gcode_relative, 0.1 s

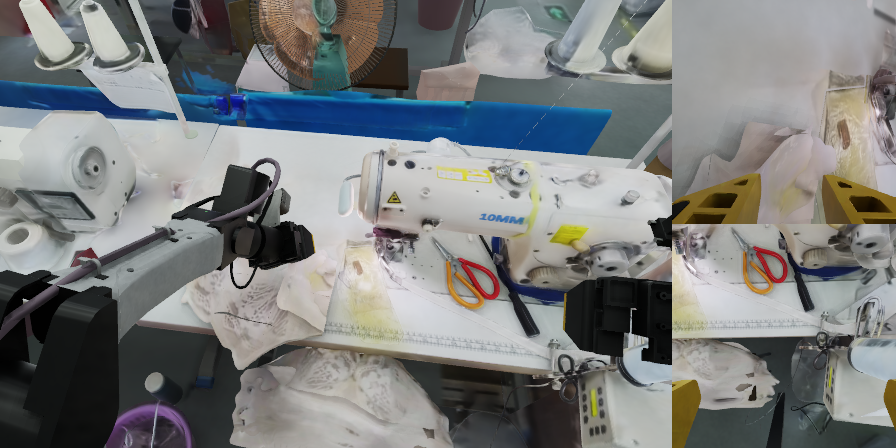R 274 -276 322, 49 -1 -87, -1 -100 1, 94. L 459 109 78, 44 -41 -80, 9 -87 49, 30. Camera 94 -8 670, 59 7 -80, 13 -99 0

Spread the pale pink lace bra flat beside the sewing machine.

T2 G91 G1 X-5.0 Y2.0 Z-1.5 A0.1 B1.3 C-0.9 S33.5
